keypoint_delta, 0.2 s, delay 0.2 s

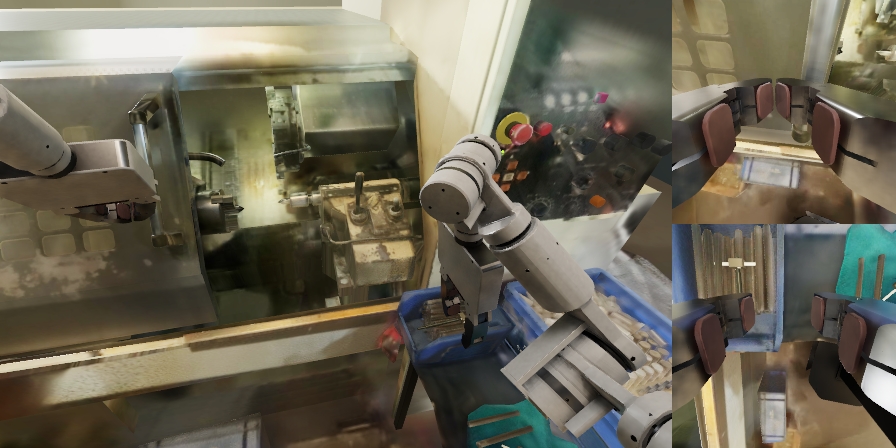R 292 635 450, 20 98 5, 18 1 -98, 72. L -397 366 516, -27 72 64, 94 6 33, 19. Base. Camera 806, 0 60 80, 100 0 0

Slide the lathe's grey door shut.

R511500494489502504490503495 L519502505512499503502499502 B500500501
